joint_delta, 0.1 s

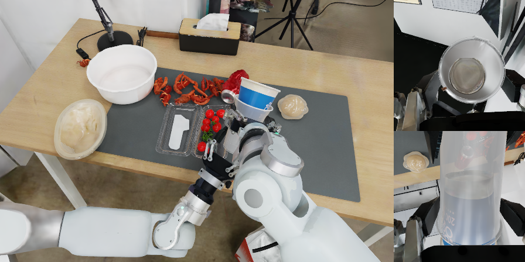R joints -85 -62 92 87 -2 20 -58, 600 -75 232, 89 10 -45, 1 98 22, 79. L joints 115 62 -92 -116 85 40 59, 571 -68 184, 80 -41 44, 48 88 -5, 71. Camera 146 -35 749, 58 11 -81, 19 -98 0

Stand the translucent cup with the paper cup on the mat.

R500500500500500500500484 L501499501499502501500528
